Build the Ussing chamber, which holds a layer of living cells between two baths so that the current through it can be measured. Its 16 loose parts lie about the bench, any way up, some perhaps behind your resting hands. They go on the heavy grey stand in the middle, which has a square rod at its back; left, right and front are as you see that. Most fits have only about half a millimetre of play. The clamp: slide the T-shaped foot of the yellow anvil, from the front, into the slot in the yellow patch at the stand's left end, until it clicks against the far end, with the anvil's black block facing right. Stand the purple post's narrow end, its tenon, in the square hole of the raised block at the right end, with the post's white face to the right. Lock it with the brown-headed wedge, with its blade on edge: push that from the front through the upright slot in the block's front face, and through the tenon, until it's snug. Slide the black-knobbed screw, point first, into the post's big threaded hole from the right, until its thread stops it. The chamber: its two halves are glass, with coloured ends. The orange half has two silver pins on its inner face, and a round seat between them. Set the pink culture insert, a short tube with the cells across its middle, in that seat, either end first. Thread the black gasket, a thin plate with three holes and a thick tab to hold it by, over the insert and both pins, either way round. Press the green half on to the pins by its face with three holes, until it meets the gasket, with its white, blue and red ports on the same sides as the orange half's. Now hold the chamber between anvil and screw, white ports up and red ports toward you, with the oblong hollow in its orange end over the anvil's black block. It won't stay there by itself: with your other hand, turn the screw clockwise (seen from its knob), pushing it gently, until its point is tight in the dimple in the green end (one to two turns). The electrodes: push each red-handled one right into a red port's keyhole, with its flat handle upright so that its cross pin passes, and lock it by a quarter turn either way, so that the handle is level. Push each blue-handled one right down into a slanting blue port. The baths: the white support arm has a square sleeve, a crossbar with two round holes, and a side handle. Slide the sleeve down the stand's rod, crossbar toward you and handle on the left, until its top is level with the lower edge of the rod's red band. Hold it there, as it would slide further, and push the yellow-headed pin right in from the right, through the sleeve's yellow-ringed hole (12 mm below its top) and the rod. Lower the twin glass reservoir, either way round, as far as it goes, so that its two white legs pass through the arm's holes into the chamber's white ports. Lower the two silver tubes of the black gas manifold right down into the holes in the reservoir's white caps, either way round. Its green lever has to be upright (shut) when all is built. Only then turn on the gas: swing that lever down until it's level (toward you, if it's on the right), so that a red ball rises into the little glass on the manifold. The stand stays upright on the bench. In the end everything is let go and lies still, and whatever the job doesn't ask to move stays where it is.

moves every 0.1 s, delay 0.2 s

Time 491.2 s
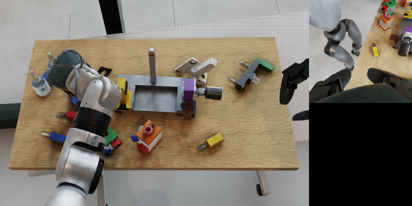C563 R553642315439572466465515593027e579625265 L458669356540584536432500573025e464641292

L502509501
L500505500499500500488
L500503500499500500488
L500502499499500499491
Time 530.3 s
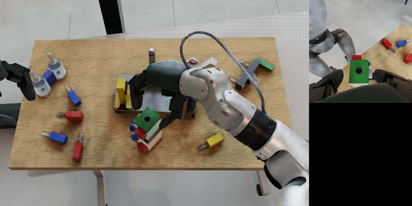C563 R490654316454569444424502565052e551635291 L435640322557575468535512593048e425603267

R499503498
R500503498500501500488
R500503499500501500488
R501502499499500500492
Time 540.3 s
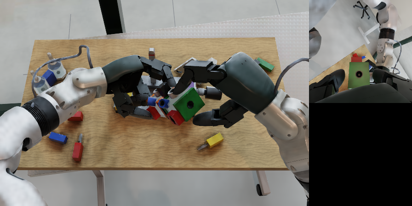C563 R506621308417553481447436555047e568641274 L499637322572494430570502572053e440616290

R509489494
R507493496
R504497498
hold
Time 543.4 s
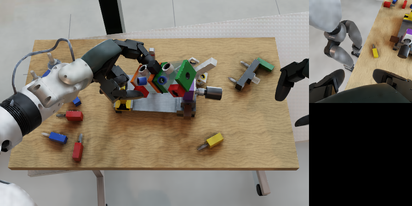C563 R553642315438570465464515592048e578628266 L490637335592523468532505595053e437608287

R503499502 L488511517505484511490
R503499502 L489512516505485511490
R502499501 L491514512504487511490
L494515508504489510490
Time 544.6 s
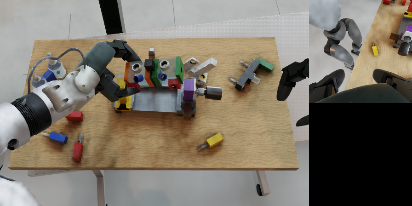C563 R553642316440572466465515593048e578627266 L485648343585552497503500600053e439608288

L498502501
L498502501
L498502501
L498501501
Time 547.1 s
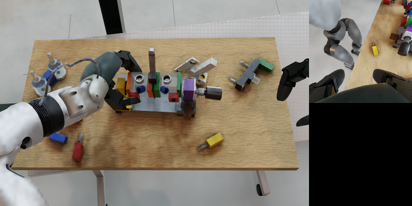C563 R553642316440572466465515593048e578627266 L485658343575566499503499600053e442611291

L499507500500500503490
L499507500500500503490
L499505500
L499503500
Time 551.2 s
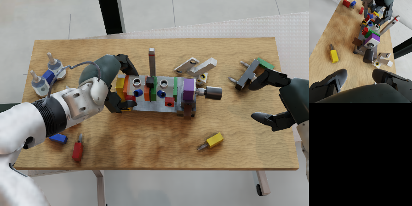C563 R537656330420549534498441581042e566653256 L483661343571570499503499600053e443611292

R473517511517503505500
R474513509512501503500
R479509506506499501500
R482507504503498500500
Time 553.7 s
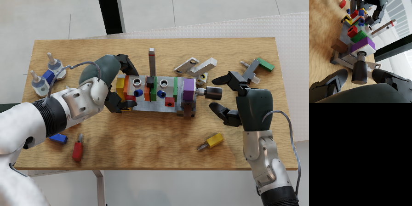C563 R523664338420536548506425566040e554660262 L483661343571570499503499600053e443611292

R500500500500500500491
R500500500500500500491
R500500500500500500491
R500500500500500500491
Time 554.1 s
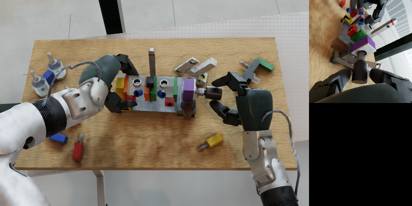C563 R523664338420536548506425566028e554660262 L483661343571570499503499600053e443611292

R500500500500500500491
R500500500500500500491
R500500500500500500491
R500500500500500500495
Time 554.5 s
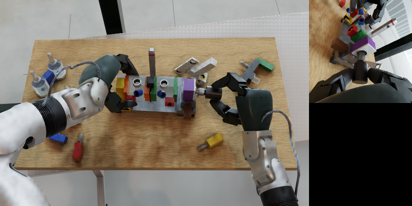C563 R523664338420536548506425566024e554660262 L483661343571570499503499600053e443611292

R500500500500500500495
R501498501500500500495
R501496501500500500505
R500497501
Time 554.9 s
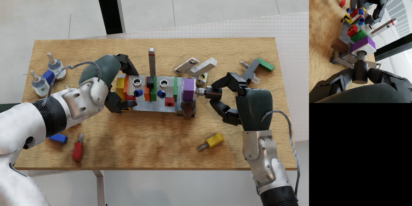C563 R523664338420536548506425566024e554660262 L483661343571570499503499600053e443611292

R499497501
R499497501491500501500
R499497502481500502500
R500497503466500504500
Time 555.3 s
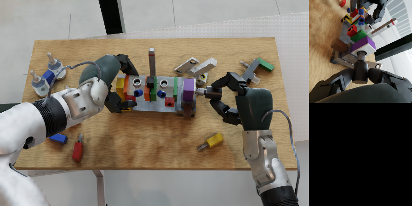C563 R523664338420538547505427568024e554659263 L483661343571570499503499600053e443611292

R499498503457500505500
R499498502452501506500
R499500501450502506500
R499501500449502505500
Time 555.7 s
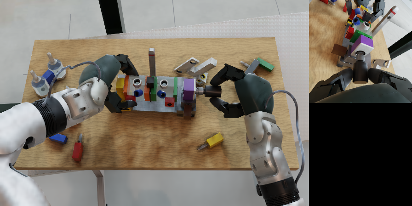C563 R523663338419555521506472596023e554655271 L483661343571570499503499600053e443611292

R499502500449501505500
R499504500448501505500
R499505499448501505500
R499505498456501504500
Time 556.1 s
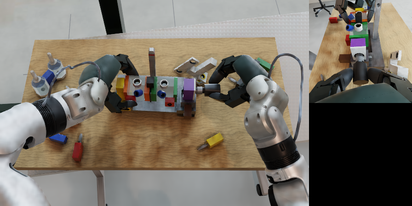C563 R522662338417555491506525597023e553644284 L483661343571570499503499600053e443611292

R500505498464501503500
R500505497478501502500
R501504497489501502500
R500502498497500501500
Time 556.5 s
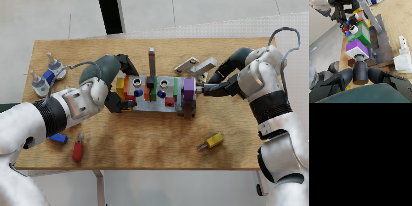C563 R522662338415544470506564576023e548632294 L483661343571570499503499600053e443611292

hold
hold
R499500499499500501522
R499500499499500501522
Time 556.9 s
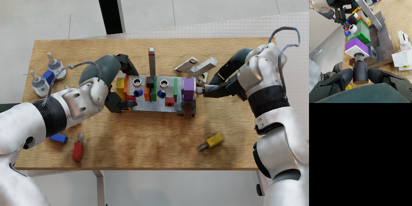C563 R522662338415544470506565576024e547631294 L483661343571570499503499600053e443611292

R500500500511499501515
R501498502524499500511
R498493502543499500508
R496486504557500499506
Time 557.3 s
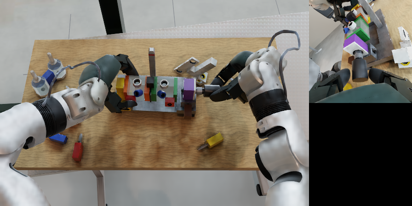C563 R523666337416548475506554584033e550639288 L483661343571570499503499600053e443611292

R498482504565501499506
R502478507568502497505
R502477507569502496505
R502479505569502496505
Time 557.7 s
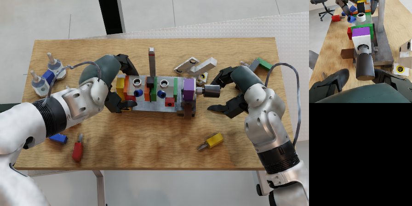C563 R522668336417554512507489599035e555653273 L483661343571570499503499600053e443611292

R501483503568501496505
R500487500566500496505
R499493497554499496505
R496500493542497497500
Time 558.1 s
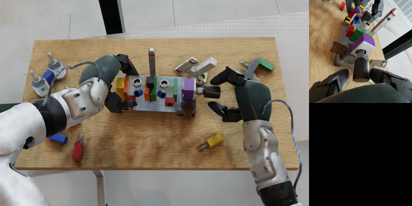C563 R523663340420532551508421561035e554659265 L483661343571570499503499600053e443611292

R497502494524498498495
R497504495509498499495
R499502496502499499491
R500504497500500499495
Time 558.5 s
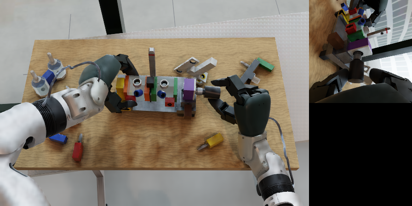C563 R522662340420517557505407536035e553658268 L483661343571570499503499600053e443611292

R500504498500500499491
R500504498499500499491
R500505498499500499491
R501504498499501500491
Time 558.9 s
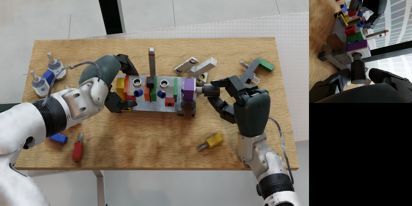C563 R522662340419517557505407535028e553658269 L483661343571570499503499600053e443611292

R501503498500501500491
R501503499500501500491
R501503499499500501495
R501503499499500501495
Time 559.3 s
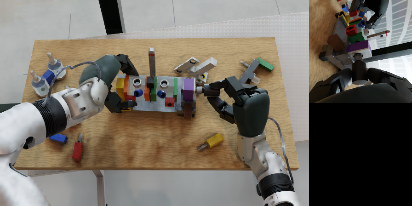C563 R522662339420518557504406535025e553658268 L483661343571570499503499600053e443611292

R500502499490500501495
R499501499480500501505
R499500501464500502500
R498497504454499502500
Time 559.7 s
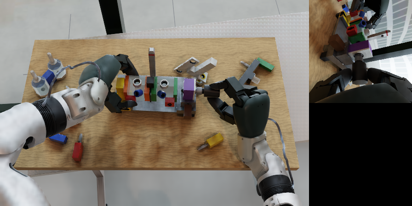C563 R522664338420525555505412548024e553659266 L483661343571570499503499600053e443611292

R498496504449498503500
R497496503447498505500
R497496502447498505500
R496497500447499506500
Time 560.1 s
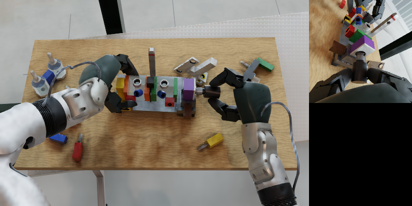C563 R522664339420548535506447585024e554658266 L483661343571570499503499600053e443611292

R496498500447499505500
R496498500448500505500
R496498499448500505500
R495499499448500505500
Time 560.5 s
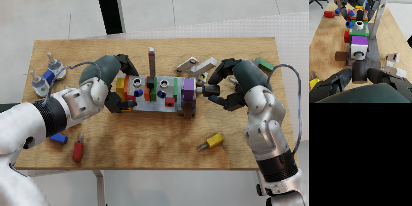C563 R522663339418557500507509599025e553648280 L483661343571570499503499600053e443611292

R496500498456499505500
R497499499464500504500
R497498499480499503500
R498498499491500502500
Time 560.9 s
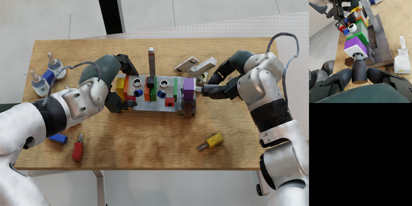C563 R522663339416546473507559580025e549635292 L483661343571570499503499600053e443611292

R496497499498498502500
R496496499
R496496499
R496496500
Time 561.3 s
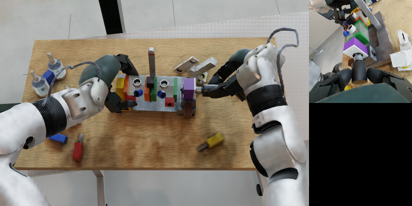C563 R522663339415543469506566575025e545630295 L483661343571570499503499600053e443611292

R496495500
R496495500
R496495500
R496495500
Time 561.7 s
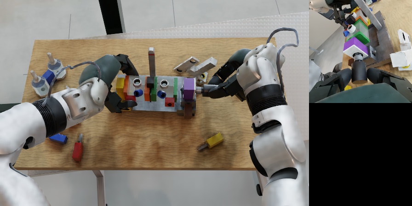C563 R522663339415543469506566575025e545630295 L483661343571570499503499600053e443611292

R496496500
R496496500
R496495500
R496495500501499502520
R496495500500499502520
R498494501512499501514
R500489503525499501510
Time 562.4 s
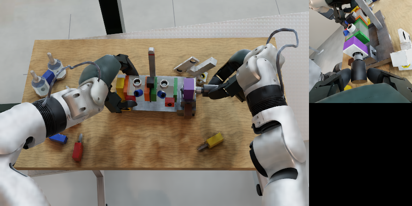C563 R522665338415543469507567574030e547633293 L483661343571570499503499600053e443611292

R498486503545498500508
R495480505558498500506
R495475506566499499505
R499472508569501498505
